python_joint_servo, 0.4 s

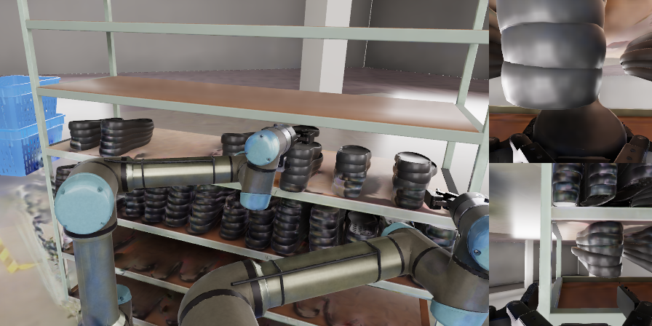R joints -88 -123 -52 -19 143 -10, 799 -112 1001, 55 82 -14, -83 56 1, 88. L joints -91 -90 -89 -9 146 -7, 559 299 1049, 56 82 -9, -83 56 0, 82. Camera 162 -731 1319, 22 92 -32, 97 -22 3
right.servo_j([-1.531, -2.147, -0.903, -0.328, 2.497, -0.169])
right.gripper.move(0.088)
left.servo_j([-1.587, -1.579, -1.561, -0.160, 2.556, -0.114])
left.gripper.move(0.082)

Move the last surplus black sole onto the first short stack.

left.servo_j([-1.350, -1.350, -1.800, -0.023, 2.295, -0.004])
left.gripper.move(0.041)
